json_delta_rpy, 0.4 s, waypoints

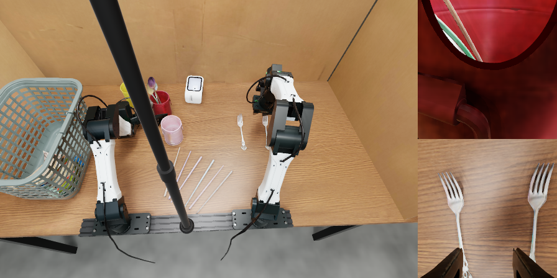R 430 -302 120, 23 9 -97, -7 -99 -11, 38. L 541 156 31, 57 -81 -15, -82 -58 2, 89. Camera -181 -49 852, 55 -3 -84, -4 -100 1

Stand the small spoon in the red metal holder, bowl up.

{"right": {"position": {"x": -14.9, "y": -112.7, "z": -28.3}, "rotation": {"roll": -4.4, "pitch": 14.8, "yaw": -9.6}, "grip": 0.41}, "left": {"position": {"x": 0.1, "y": 0.1, "z": 0.1}, "rotation": {"roll": 0.1, "pitch": -0.1, "yaw": 0.0}, "grip": 0.89}}
